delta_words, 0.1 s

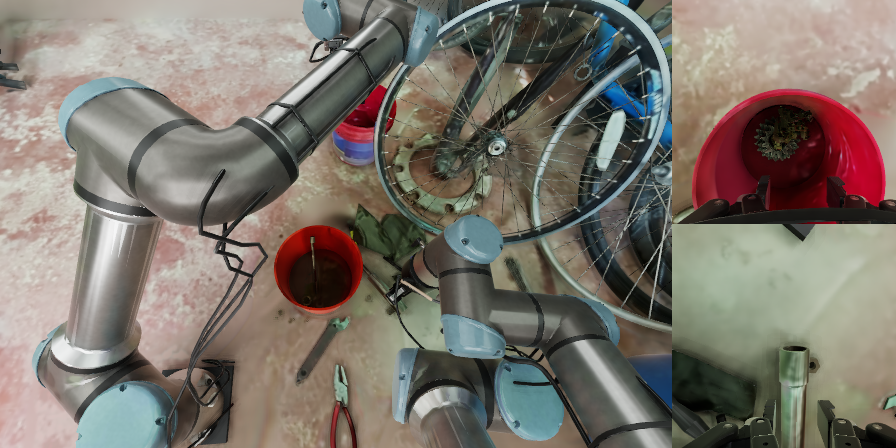R 166 679 162, -17 99 -2, -77 -14 -63, 38. L 81 528 659, 6 100 7, -6 -7 100, 50. Camera 743, 3 89 45, 100 -3 0

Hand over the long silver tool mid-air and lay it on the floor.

R left 3 down 21 close 1 L close 1
